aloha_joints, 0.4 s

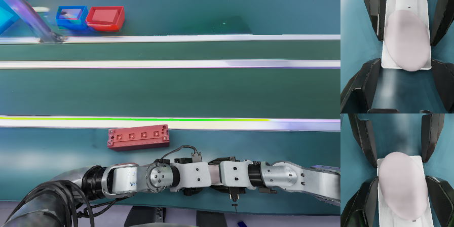R joints -66 -80 112 -18 31 -20 15, 126 -104 18, -2 72 -70, 100 1 -1, 51. L joints -35 34 -65 -37 -32 57 0, 122 -69 10, 8 -72 -69, -99 -12 1, 56. Camera 109 2 456, 42 5 -91, 7 -100 -3
[-0.619, 0.596, -1.139, -0.642, -0.567, 0.991, -0.003, 0.68, -1.147, -1.397, 1.957, -0.313, 0.545, -0.344, 0.259, 0.63]

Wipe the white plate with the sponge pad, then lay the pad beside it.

[-0.618, 0.598, -1.140, -0.641, -0.566, 0.986, -0.005, 0.60, -1.115, -1.415, 1.966, -0.194, 0.527, -0.470, 0.306, 0.54]
